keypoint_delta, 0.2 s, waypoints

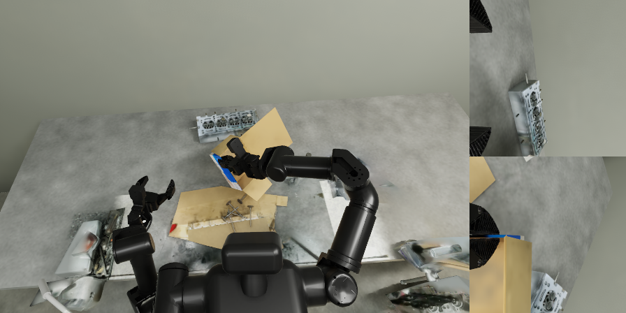R -89 1005 647, -62 59 51, 64 2 77, 3. L -346 991 556, 16 27 95, 99 0 -17, 105. Camera 1244, -2 83 55, 100 3 0

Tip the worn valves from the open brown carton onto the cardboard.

R495497519517530476508529471
